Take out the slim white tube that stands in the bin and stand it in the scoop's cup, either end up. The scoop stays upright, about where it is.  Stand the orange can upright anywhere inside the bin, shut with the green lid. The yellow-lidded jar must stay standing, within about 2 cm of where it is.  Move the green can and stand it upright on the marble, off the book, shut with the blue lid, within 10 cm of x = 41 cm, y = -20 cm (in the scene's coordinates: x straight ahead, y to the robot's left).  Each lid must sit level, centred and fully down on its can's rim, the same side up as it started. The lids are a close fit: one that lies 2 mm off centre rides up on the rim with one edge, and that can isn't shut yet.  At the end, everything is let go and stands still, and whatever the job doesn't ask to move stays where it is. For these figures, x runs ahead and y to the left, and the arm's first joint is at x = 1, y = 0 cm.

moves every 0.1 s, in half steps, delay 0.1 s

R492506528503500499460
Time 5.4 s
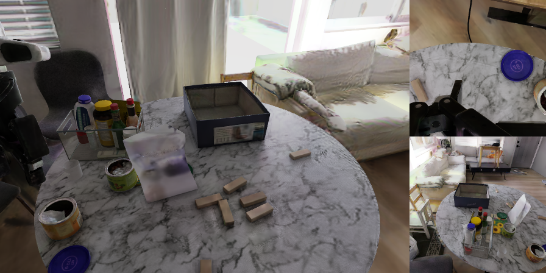C535 R430576322511596474411521540088e342478256

R484514557504500500460
R484514557504500500460
R482516574509500500470
R483516586512502499480
R481516598515502501490
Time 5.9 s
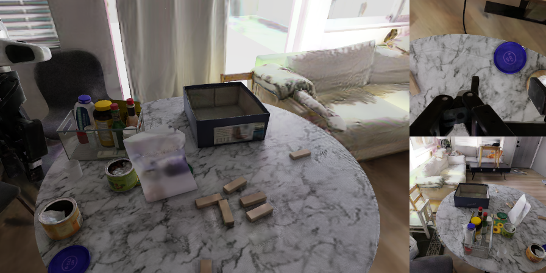C535 R427579329511597477410520540051e344477258

R484512579511502501500
R483514581511502501500
R483514588513502500500
R481518598516502499500
R484514579512502499500
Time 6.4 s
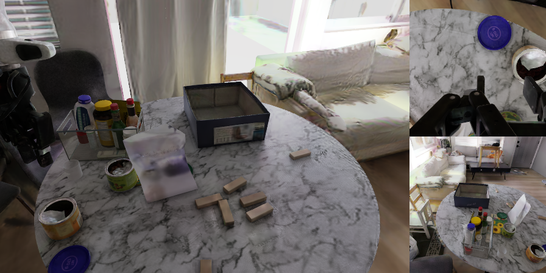C535 R423582344512598485410517541045e348476263

R483514581511502501500
R482514587512502502500
R478516599515502501500
R483514581512502502500
R482516583512502502500
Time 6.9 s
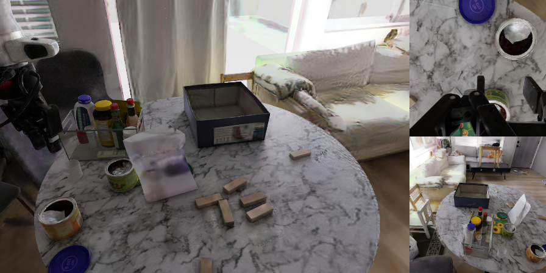C535 R419585359512599493410514541045e353474269

R481516589512502502500
R478518599515502501500
R480514582511502501500
R479516584512502502500
R481516589512502502500
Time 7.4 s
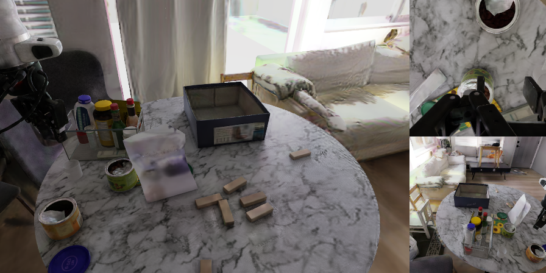C535 R416588371512599500410511542045e357474276

R477518601515502501500
R480516582512502502500
R479518584512502502500
R479518588512502502500
R477518601515500501500
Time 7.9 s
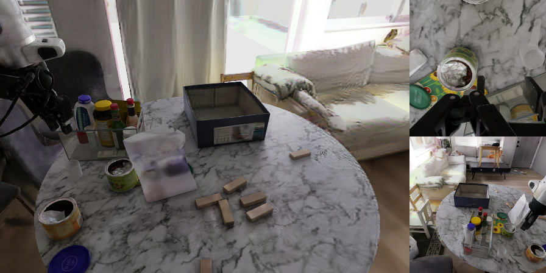C535 R412591385512599507410508542045e361474283

R480514582512500502500
R479518584512502502500
R481518589512502502500
R477520601514502503500
R482516583512502502500
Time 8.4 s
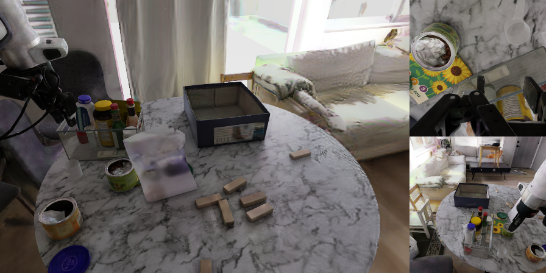C535 R408594399512598515409505542045e365475292

R481518585511502501500
R483516581511500501500
R485514580512500499500
R486514574510500498500
R491512561507500499500
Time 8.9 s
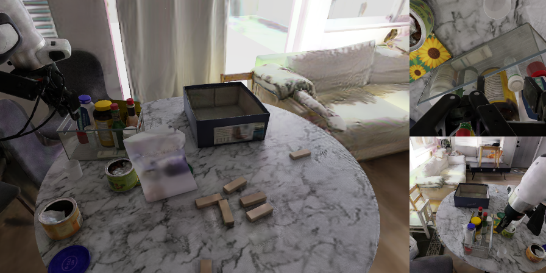C535 R404598413511597522409501542045e368477300

R493510553
R495506545
R497504541
R497502537
R496504534
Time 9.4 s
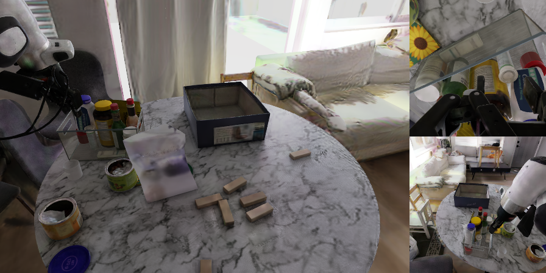C535 R403599420511597524409499542045e371479306

R495504531
R496504529
R496502525
R499500520
R499500515
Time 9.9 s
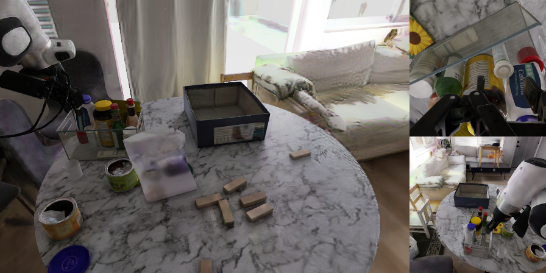C535 R402600423510596524409499542045e372480308

R501498512
R500498509
R500498509
R501498507
R501500507
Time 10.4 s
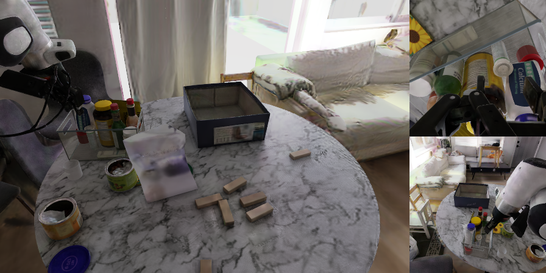C535 R402600424511596525409499542045e372481309

R500500504
hold
hold
hold
hold
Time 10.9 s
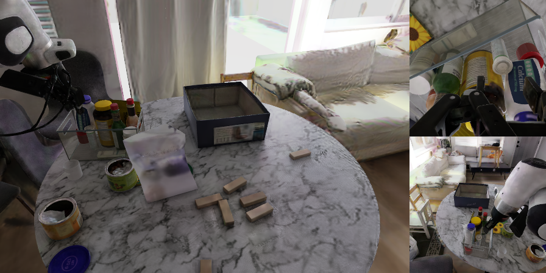C535 R402600425511596525409500542045e372481310

hold
R501522512
R500544525498498499500
R499560533
R497570537
R499568538
R502560535
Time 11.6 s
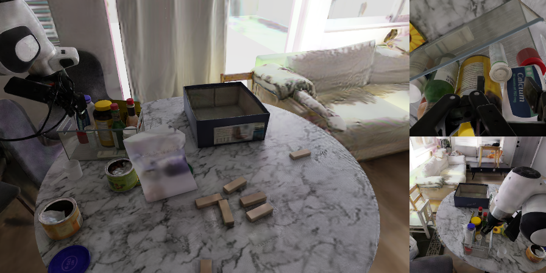C535 R401608428511597523409501542045e374484315

R506542528
R509532525
R509526522
R510524521
R509520518
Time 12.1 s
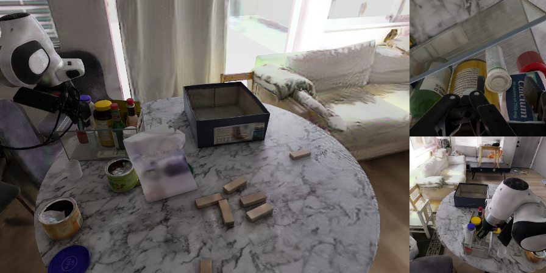C535 R400616431511597522409501542045e377489322

R508518515
R507518513
R508518511
R506520510
R507518508
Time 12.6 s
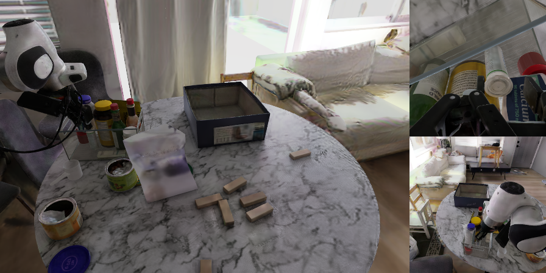C535 R401620433511597522409501542045e378491325

R507512508
R507506508
R508502506
R506500505
R506500505
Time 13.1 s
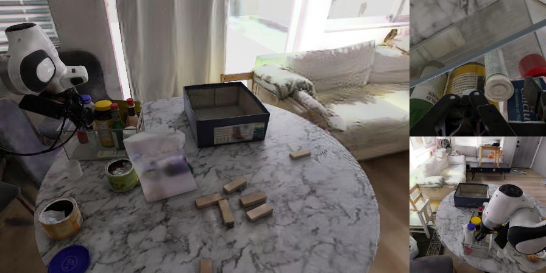C535 R401622433511597522409501542045e378492326

R506500505
R505500503
hold
hold
hold
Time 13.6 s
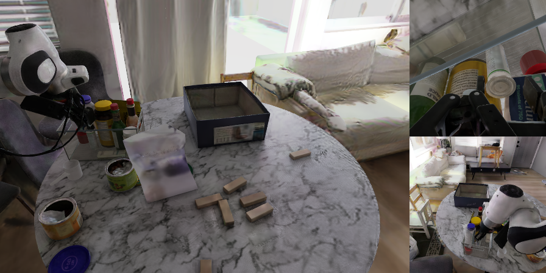C535 R402621434511596524409500542045e378492326

hold
hold
hold
R500500496
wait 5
R500504500
R501510503
R502512505
R503518508
R502522510
R501524512
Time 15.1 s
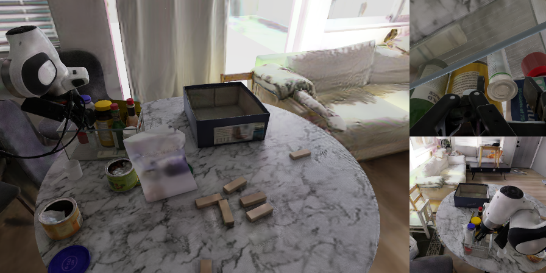C535 R402623434511596524409500541045e378492327

R501520512
R500514513
R502508514
R502504514
R502504514
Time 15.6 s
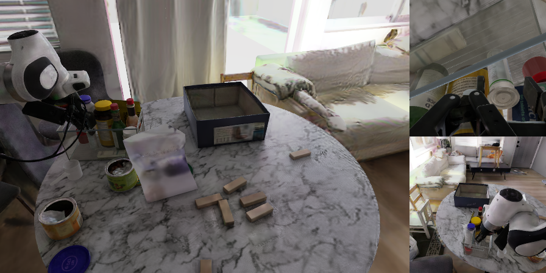C535 R402625434511596524409500541045e379493328

R502504514
R502504513
R503504508
R503504504
hold
hold
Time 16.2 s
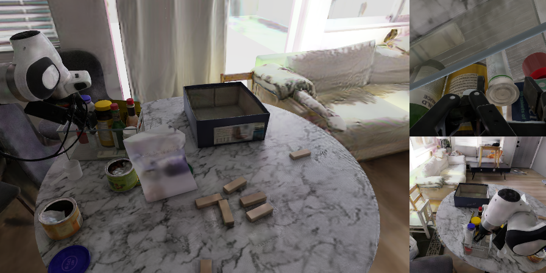C535 R402626435511596525409500542045e379494329

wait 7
R500498500
R502498501
R502498501500498500460
R502498501500498500460
R500498500500498500460
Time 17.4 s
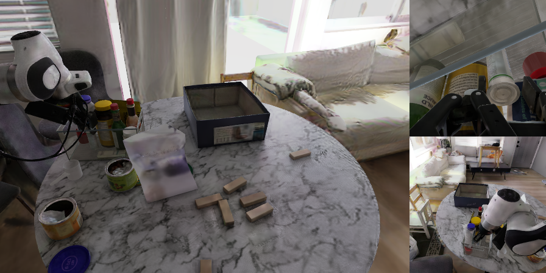C535 R402626436511596525409500542034e379495329

R500498500500498500467
R500498500500498500467
R500498500500498500467
hold
hold
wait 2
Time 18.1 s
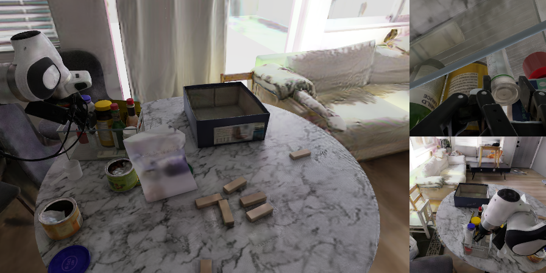C535 R402626436511596525409500541033e379495329

R497486492
R498474483
R496458478
R492444471
R491430470
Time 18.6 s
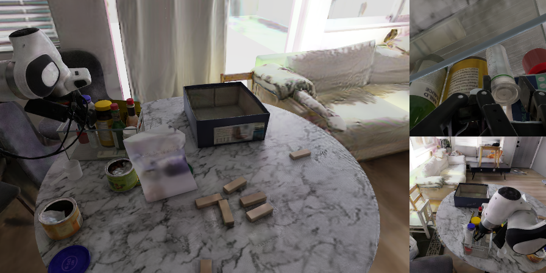C535 R402623436512596525409501540033e378493327

R488420471
R488402476
R489390483
R489370483
R490358484
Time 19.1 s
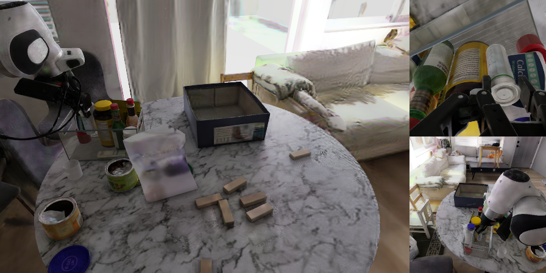C535 R402607435513596525408502540033e375487319

R493348483
R493344483
R490390454
R488438428500504504490
R487480417499504506490
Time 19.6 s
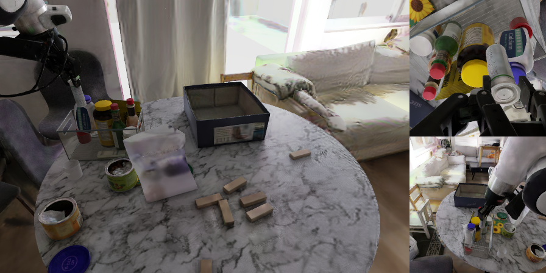C535 R402580432513596525409502541033e370479306

R486516405499504506490
R485534400500504504490
R486542398503504504490
R489532422505504503490
R491538426505504503490
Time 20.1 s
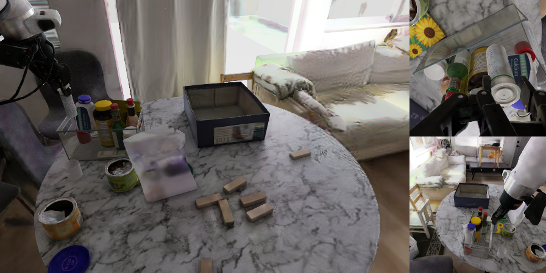C535 R401583417513597522409502542033e365476297

R492544428507504504490
R495554423507506504490
R497542440508504502490
R499550454506504501490
R499552468506502501490
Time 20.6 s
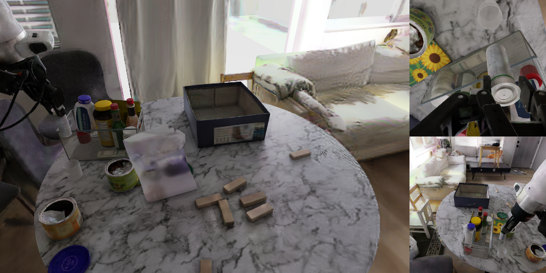C535 R399592406512597522410502544033e363475292

R500556478506502501490
R502556483506502501490
R505548491506502501490
R506542497504504500490
R506536501
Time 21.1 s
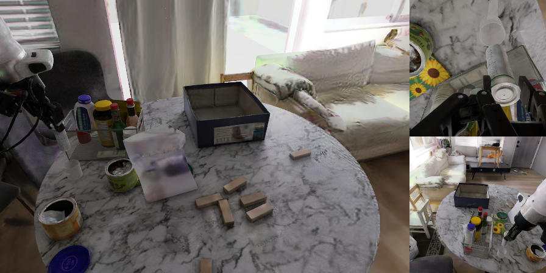C535 R398601401511597522410501543033e364475293

R507532504504504500490
R505530503506504501490
R505528503506504501490
R505526503504504500490
R505526503504504500490
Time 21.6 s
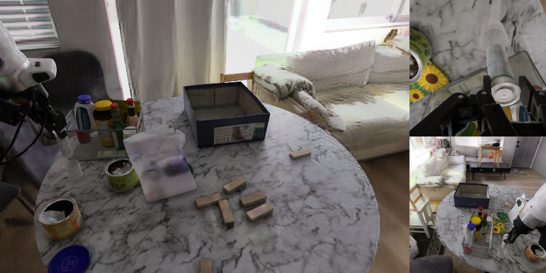C535 R399606401511597523410501543033e366476296

R504520505504506500490
R504514505504506500490
R504510505504506500490
R504506505506506501490
R504504505506506501490
